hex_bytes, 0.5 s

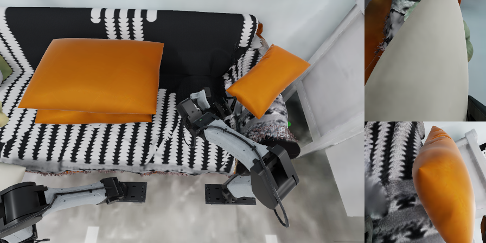R 180 623 403, 72 16 68, 42 -88 -23, 98. L -681 766 34, -76 16 64, -17 -98 3, 71. Camera 849, 2 89 46, 100 -2 0

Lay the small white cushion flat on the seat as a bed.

7B18087C2832847A46000647A5485A7C777781DA94
